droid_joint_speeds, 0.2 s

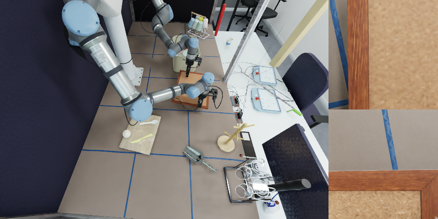R joints 61 -57 72 -72 130 54, 671 -392 111, 2 10 -99, -20 -98 -10, 88. L joints -39 -160 -52 -103 -120 -53, 587 -60 114, -3 -10 -99, -18 -98 10, 88. Camera 425 -1094 1037, -3 56 -83, 100 6 0

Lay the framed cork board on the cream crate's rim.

[0.04, 0.01, 0.13, -0.16, 0.02, -0.04, 0.00, -0.04, 0.04, -0.18, 0.16, -0.03, 0.03, 0.00]
